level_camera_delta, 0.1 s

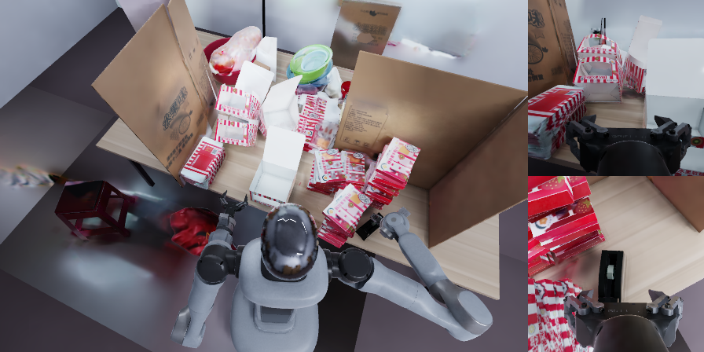R 558 1308 434, 20 94 27, 64 8 -76, 96. L -153 1265 612, 17 27 95, 98 0 -18, 102. Camera 1466, -1 87 48, 100 1 0

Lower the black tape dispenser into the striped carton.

R495508501497504501499
